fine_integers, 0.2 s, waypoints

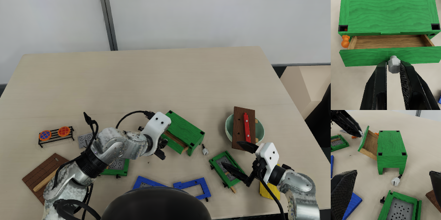R 301 -205 122, 65 73 -23, 75 -67 -1, 82. L 362 -14 95, 50 -48 -72, -67 -75 4, 14. Camera 19 2 671, 63 -3 -78, -2 -100 2
30121,-20519,12191,-19460,-8608,-15291,8200,36183,-1446,9481,24938,-9291,9914,1388

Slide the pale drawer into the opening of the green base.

30123,-20534,12184,-19469,-8605,-15289,8200,36063,-1398,9242,24366,-9297,10748,0
